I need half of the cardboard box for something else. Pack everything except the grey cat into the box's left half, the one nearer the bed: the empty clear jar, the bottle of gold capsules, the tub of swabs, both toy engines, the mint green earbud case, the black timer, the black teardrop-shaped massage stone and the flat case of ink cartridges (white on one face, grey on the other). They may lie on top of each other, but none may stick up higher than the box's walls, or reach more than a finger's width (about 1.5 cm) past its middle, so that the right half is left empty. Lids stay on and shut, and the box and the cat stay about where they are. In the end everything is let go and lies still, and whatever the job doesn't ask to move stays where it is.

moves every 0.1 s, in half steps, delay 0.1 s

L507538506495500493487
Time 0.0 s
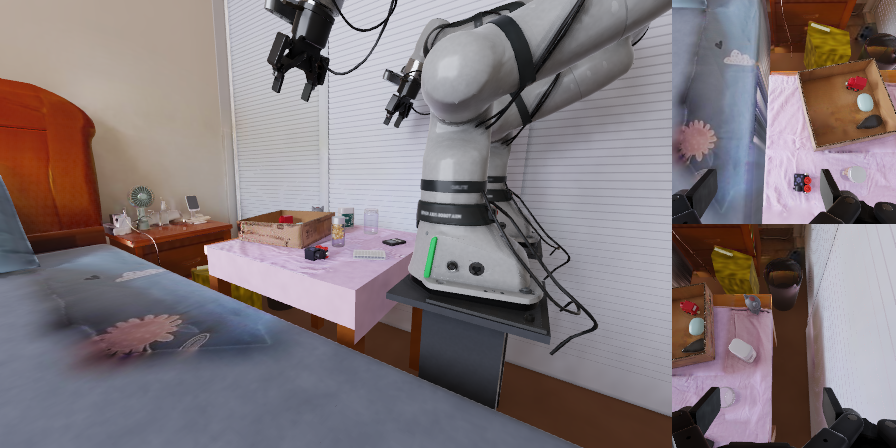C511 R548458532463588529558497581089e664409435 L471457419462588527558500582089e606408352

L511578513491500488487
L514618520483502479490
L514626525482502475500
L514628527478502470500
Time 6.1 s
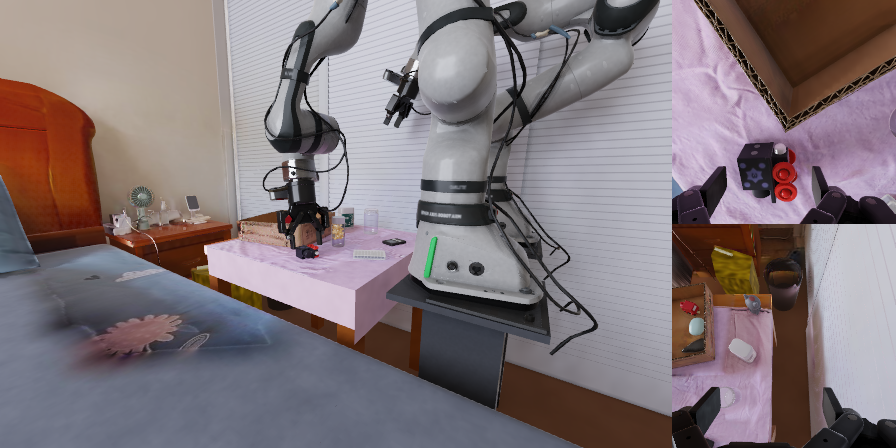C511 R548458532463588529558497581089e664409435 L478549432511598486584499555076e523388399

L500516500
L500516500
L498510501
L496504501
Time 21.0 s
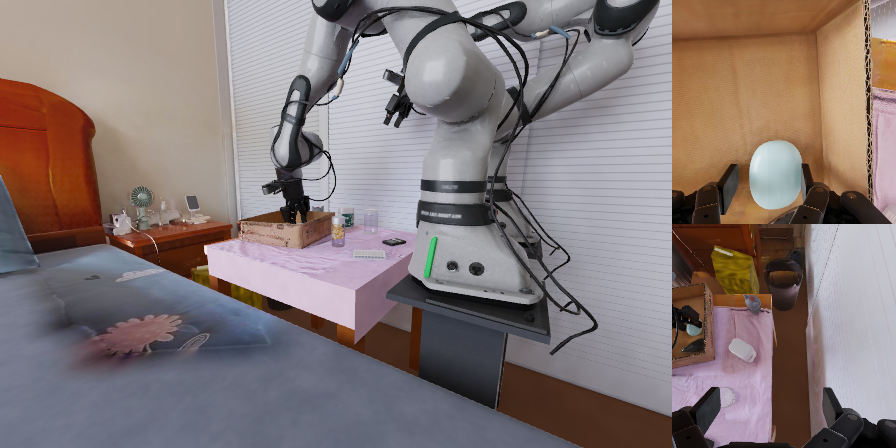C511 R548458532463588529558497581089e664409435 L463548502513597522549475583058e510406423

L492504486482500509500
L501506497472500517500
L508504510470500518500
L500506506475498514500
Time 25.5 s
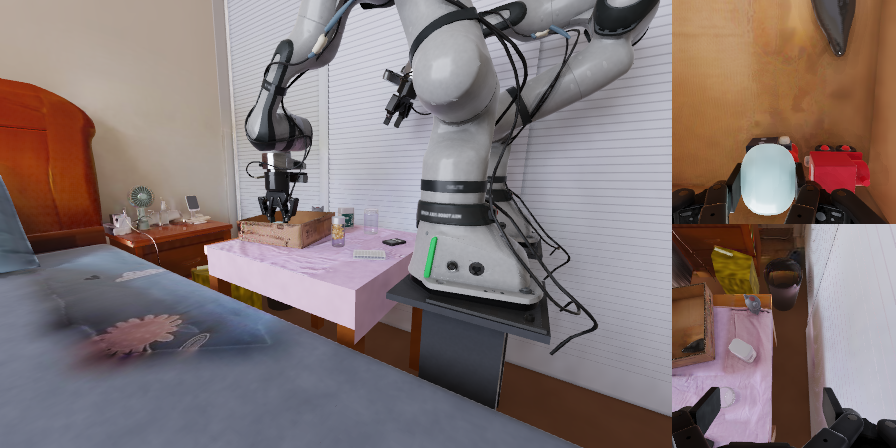C511 R548458532463588529558497581089e664409435 L452542469501600500592499460050e514395409

L504432499
L533406492494514511500
L563408486487526527500
L584450485481530535500
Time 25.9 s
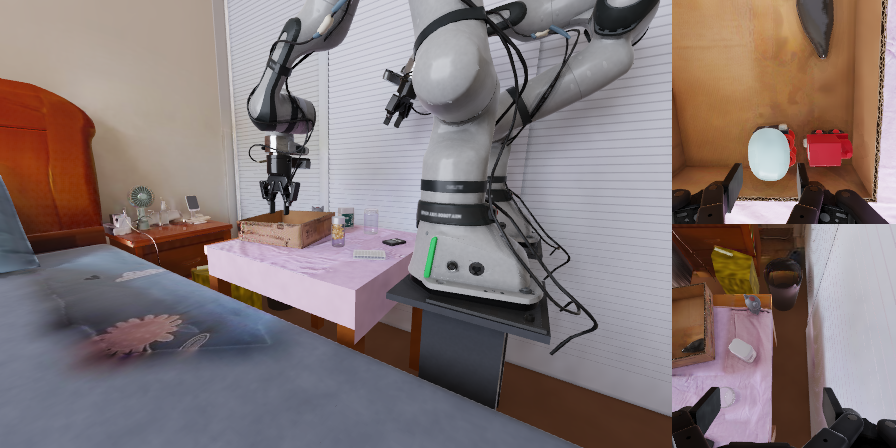C511 R548458532463588529558497581089e664409435 L452530469498600498590501456052e520391405

L578480485481530535500
L568500482478532536500
L569498484475534540500
L587488482464536546500
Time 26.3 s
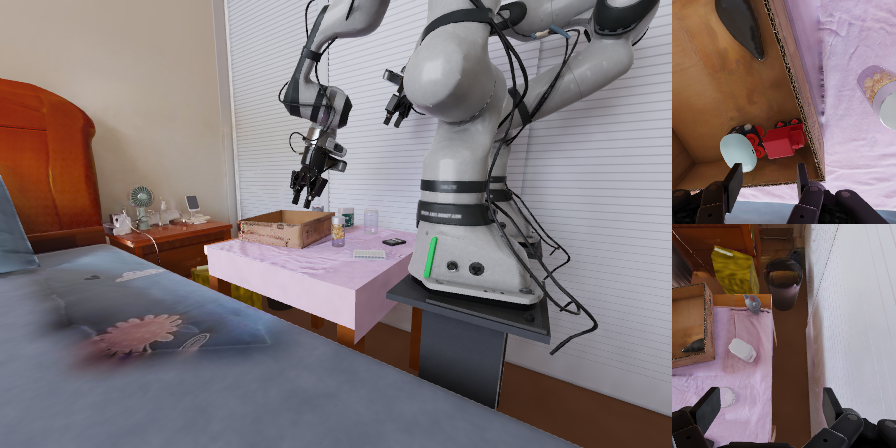C511 R548458532463588529558497581089e664409435 L472523466467593486571515431052e537384399

L595488481455540549500
L603490484453536546500
L601494485456530541500
L582496484465518526500
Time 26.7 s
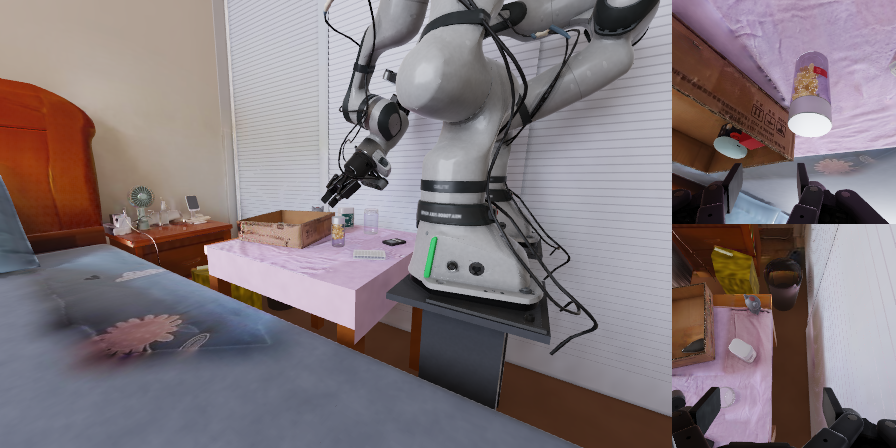C511 R548458532463588529558497581089e664409435 L493521463433570475543509410052e546383402

L569496489477510517500
L531496492490502506500
L507496495
L497502497
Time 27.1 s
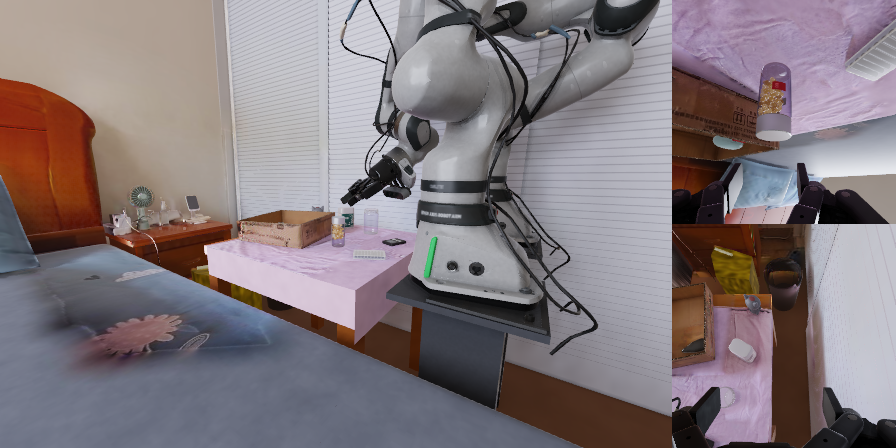C511 R548458532463588529558497581089e664409435 L504520461423557471536501407052e548385409

hold
hold
hold
hold
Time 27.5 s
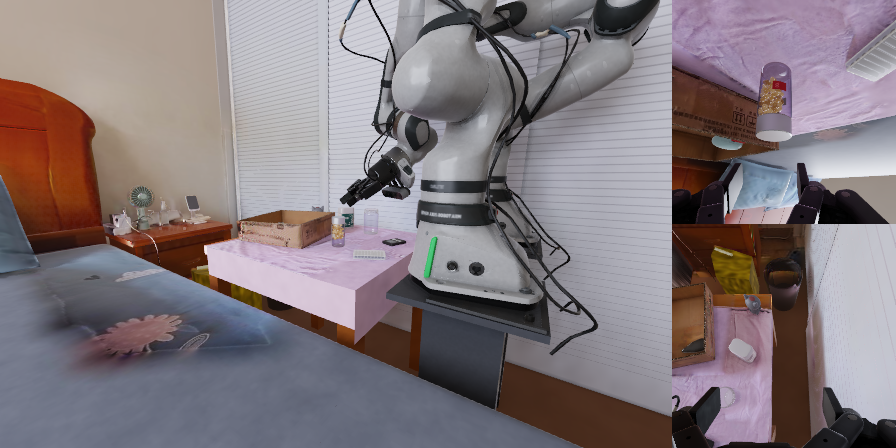C511 R548458532463588529558497581089e664409435 L504521461424557471536501407052e548386409

hold
L492530495497500499515
L482562492498500501515
L476584492500500500511
L475582497
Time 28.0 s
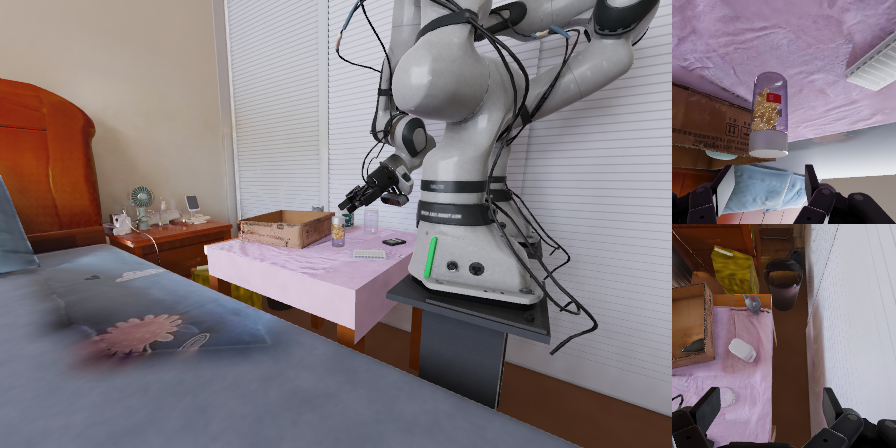C511 R548458532463588529558497581089e664409435 L502529459424557470536499407066e544388414

L481556501
L485542499
L492530501
L492522501
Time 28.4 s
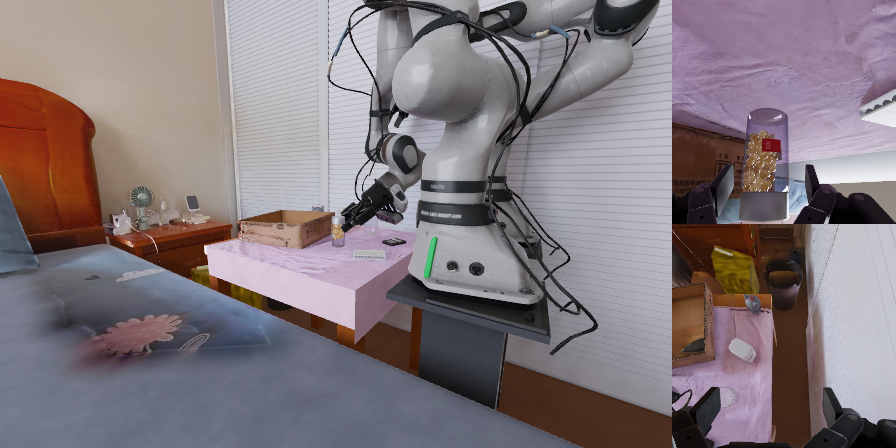C511 R548458532463588529558497581089e664409435 L499540458424557470536499407066e538395425

L494512502
L497504503
hold
hold
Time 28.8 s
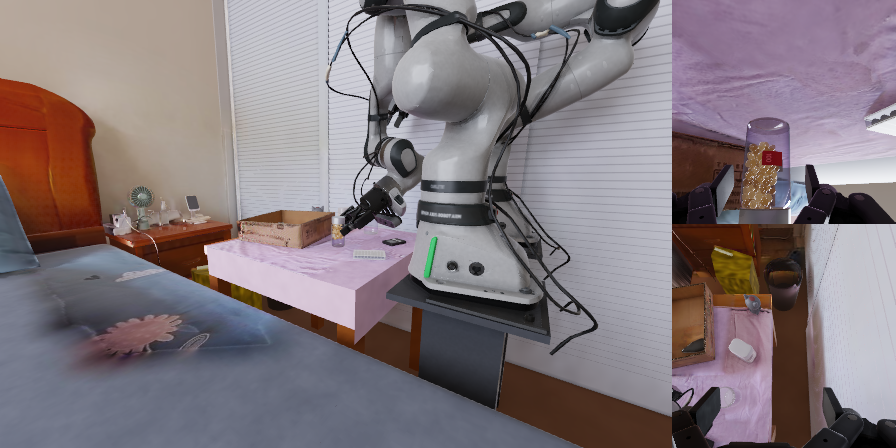C511 R548458532463588529558497581089e664409435 L498542458424557470536499407066e537396427

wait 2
L500500500500500500460
L500500500500500500460
L500500500500500500460
L500500500500500500460
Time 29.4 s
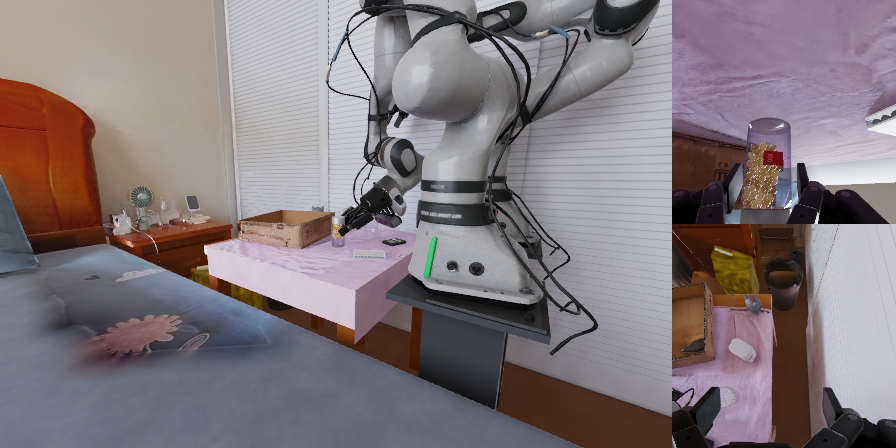C511 R548458532463588529558497581089e664409435 L498542458424557470536499407052e537396427

L500472500500500500460
L500446500500500500460
L490412502521486505460
L480402503540474508460
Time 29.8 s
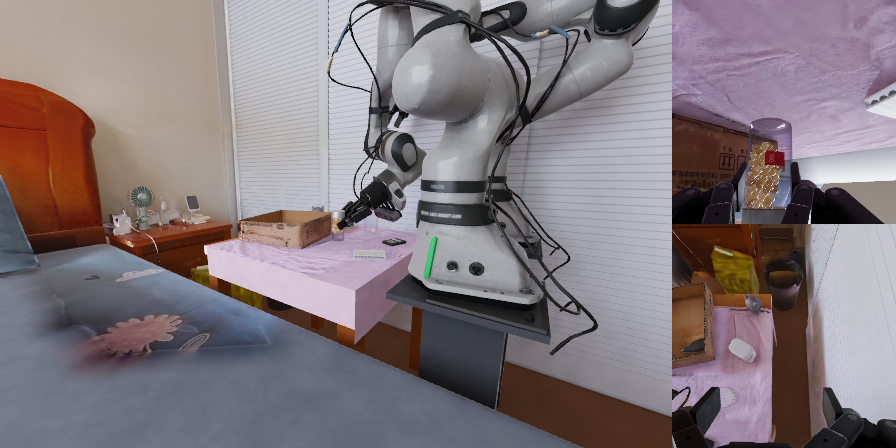C511 R548458532463588529558497581089e664409435 L498535459424557471538503407040e539392421

L464426505541474508490
L458454508539474506490
L476488505520484503490
L493500503
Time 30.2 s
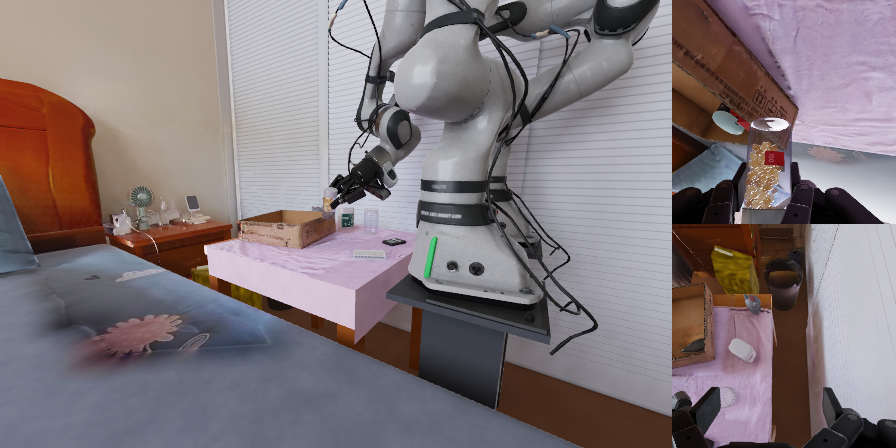C511 R548458532463588529558497581089e664409435 L491521461426561473553530421040e545385406

L504500500
hold
hold
L466492511526482505490
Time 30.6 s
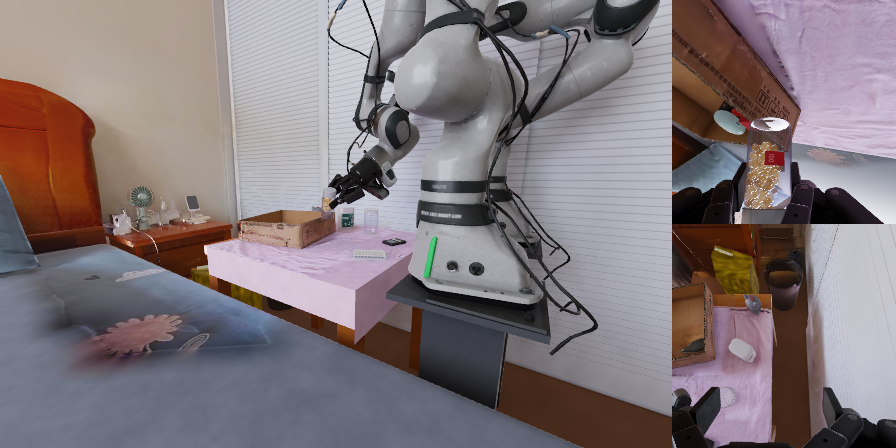C511 R548458532463588529558497581089e664409435 L491521461426561474553530421040e545385406

L431484522551464510490
L407490531564456512490
L408502529568452510490
L417506534568452510490
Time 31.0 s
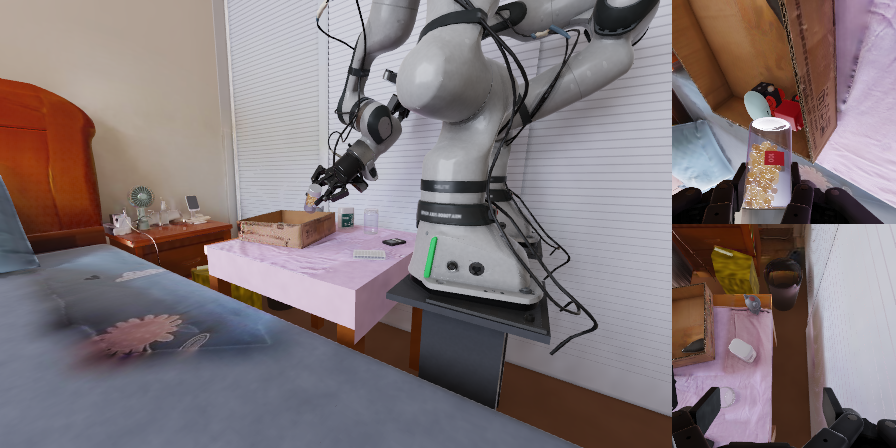C511 R548458532463588529558497581089e664409435 L476518465428566477568559457040e541385405

L412504534568450510490
L410502534567448508490
L412506534567446507490
L405506537566446505490
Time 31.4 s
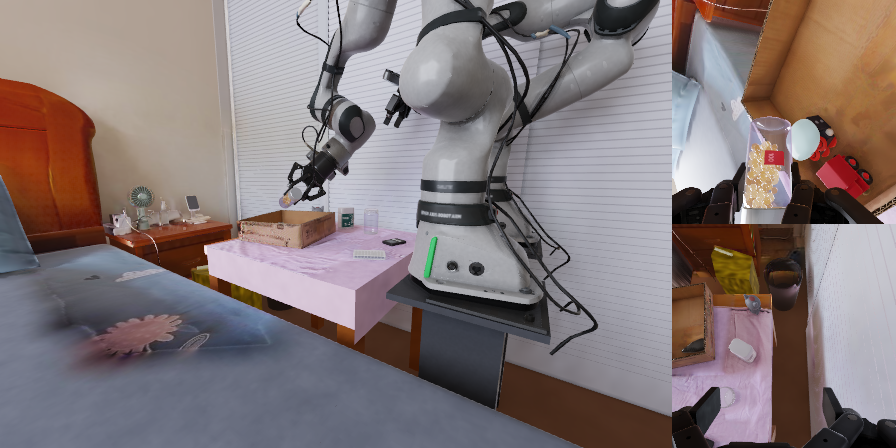C511 R548458532463588529558497581089e664409435 L458519472431571484568571521040e533387407

L401506538566444505490
L410534533561448502490
L422564526555452503490
L459594511533472502490
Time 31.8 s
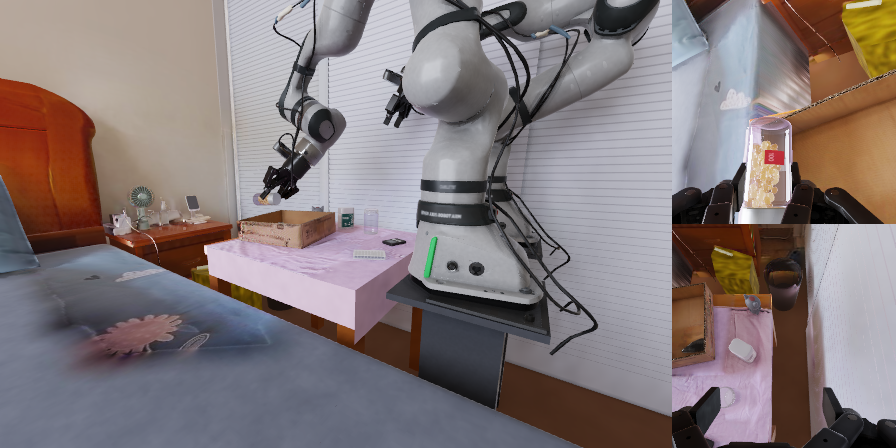C511 R548458532463588529558497581089e664409435 L438523478434575491545549575040e523392412

L484596502515490501490
L504574499506496500490
L497554499
L496534500
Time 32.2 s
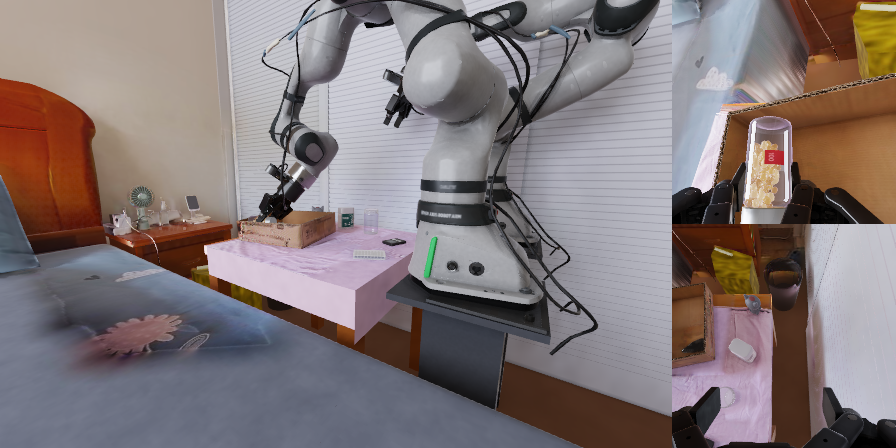C511 R548458532463588529558497581089e664409435 L435541478435576493538540584040e514401420

L498528501
L499512503
L497502503
hold
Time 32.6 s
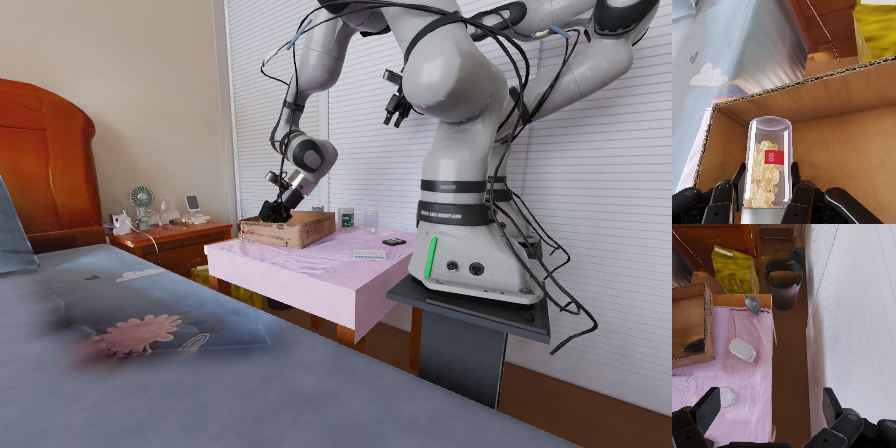C511 R548458532463588529558497581089e664409435 L435545477435576493537540584040e512404422

hold
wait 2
L500500500501500502514
L500500500501500502505
L502500499500500500505
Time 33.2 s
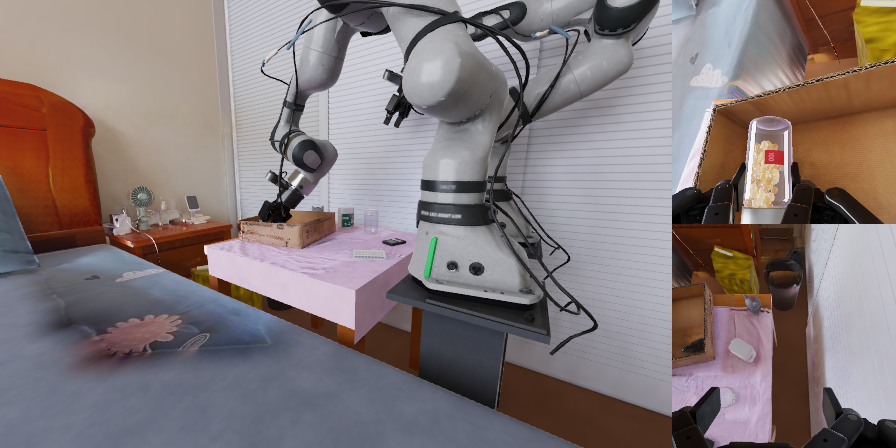C511 R548458532463588529558497581089e664409435 L435545478435575493537540584040e512404422

hold
L512464510
L526428522
L546402536489502489500
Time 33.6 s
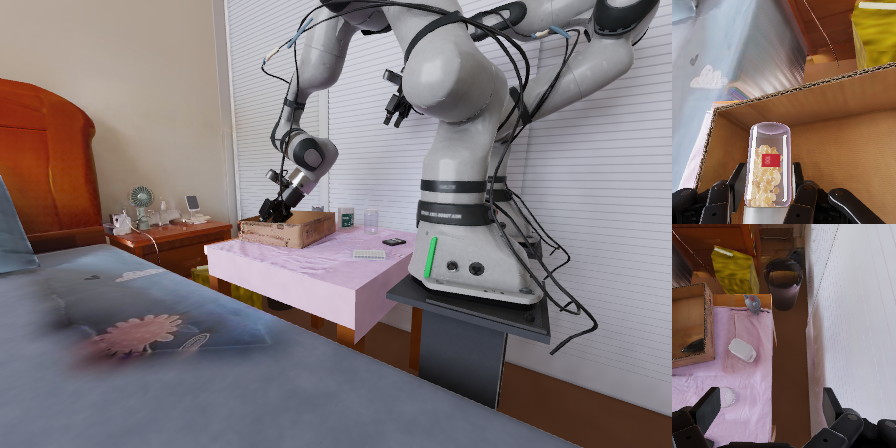C511 R548458532463588529558497581089e664409435 L436541480435576494538539584044e513402421

L559410537481504477500
L577442550473506463500
L588462556471510458500
L609488567467512446500
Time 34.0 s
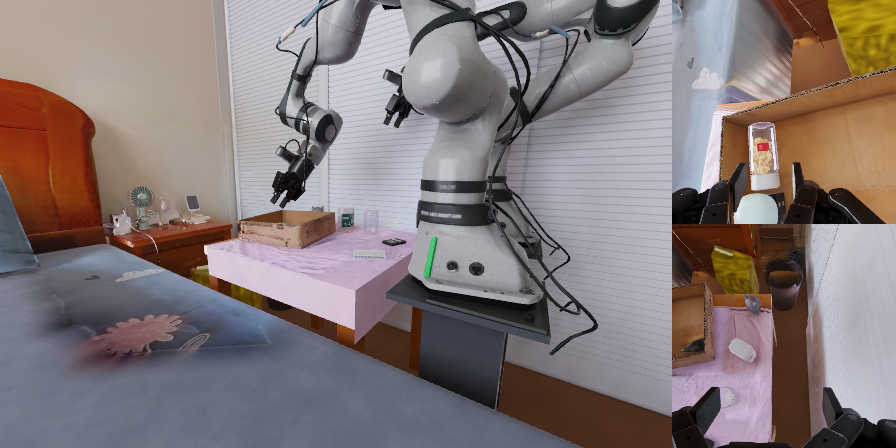C511 R548458532463588529558497581089e664409435 L449524490448584486549543576044e521396417

L614496574464514441500
L615500576465514436500
L615498576467516436500
L614496574472514438500
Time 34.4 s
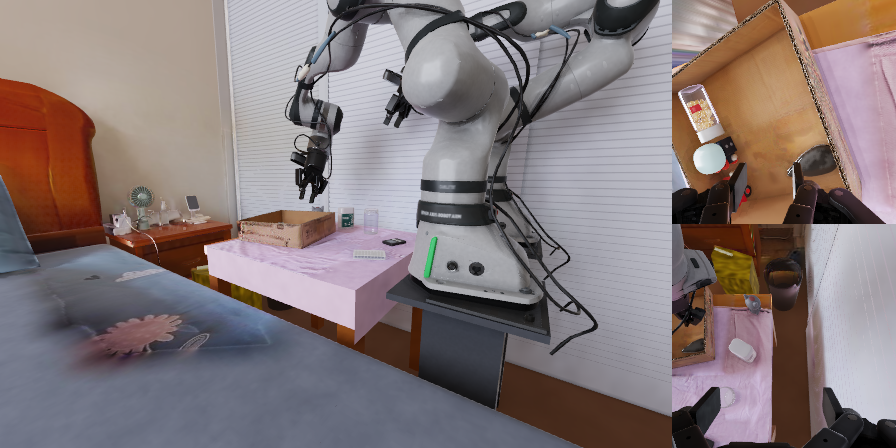C511 R548458532463588529558497581089e664409435 L473523504484593468574533559044e518404427

L608494574476512443500
L599494567481512450500
L591492564485510456500
L579490555490506468500
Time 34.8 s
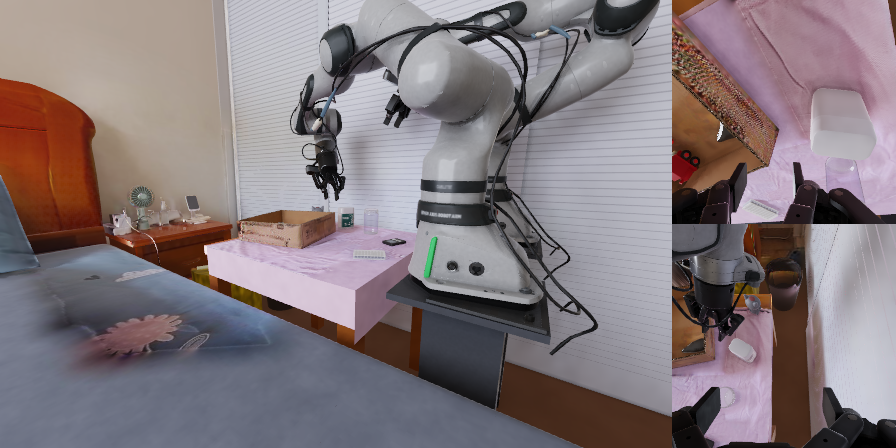C511 R548458532463588529558497581089e664409435 L495523519516587453588510547044e515425443

L569490551493504477500
L539492528497502486500
L512496508
L493496494
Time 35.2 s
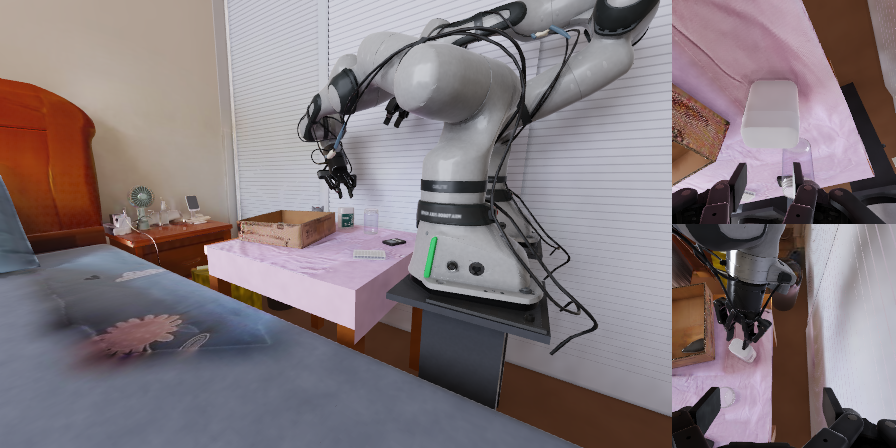C511 R548458532463588529558497581089e664409435 L507523527525582449589500545044e519441452

L499496496
L506498500
L506500500
hold
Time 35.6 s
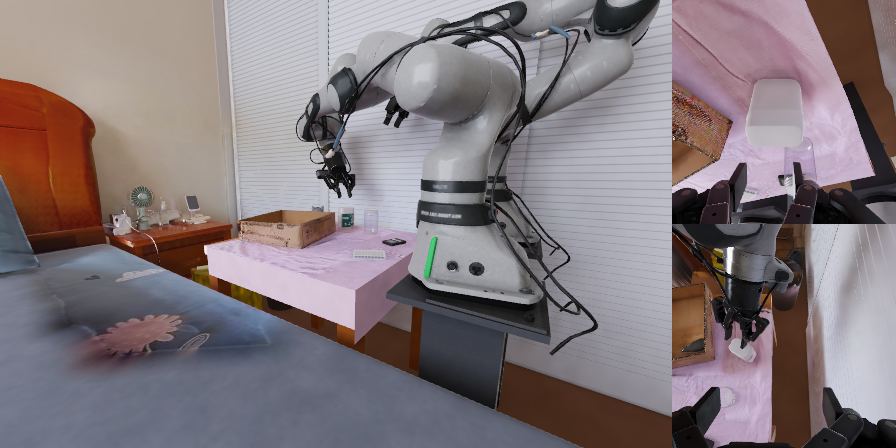C511 R548458532463588529558497581089e664409435 L506522527526582449589500545044e518441452

hold
hold
hold
hold
hold
